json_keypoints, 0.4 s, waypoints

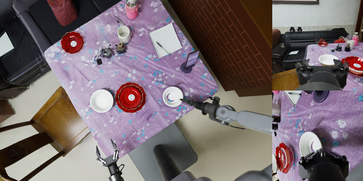R 362 -329 40, 56 34 -76, -59 -48 -65, 7. L 420 215 200, 96 -13 -26, -14 -99 1, 89. Camera 502 -59 1148, 7 -5 -100, -55 -84 0
{"right": {"points": [295.0, -369.8, 131.5, 369.7, -322.9, 49.0, 353.9, -335.5, 31.8]}, "left": {"points": [305.0, 230.6, 230.7, 412.5, 160.5, 200.3, 427.4, 268.8, 199.6]}}

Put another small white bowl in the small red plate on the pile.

{"right": {"points": [335.3, -303.6, 238.5, 408.7, -258.8, 154.2, 396.8, -268.2, 141.2]}}
